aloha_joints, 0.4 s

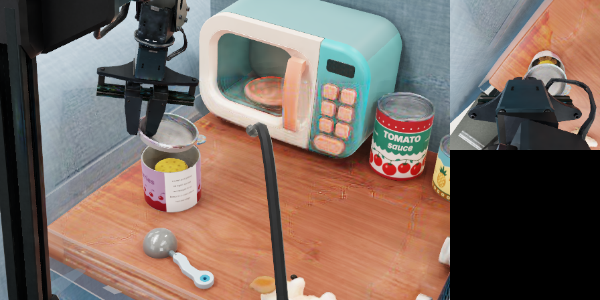R joints 25 10 8 11 73 -21, 284 166 102, -13 14 -98, 67 -72 -19, 8. Camera -163 -275 495, 66 49 -57, 60 -80 0
[0.441, 0.183, 0.144, 0.191, 1.275, -0.365, 0.15]

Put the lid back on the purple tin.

[0.436, 0.205, 0.159, 0.210, 1.246, -0.401, 0.00]
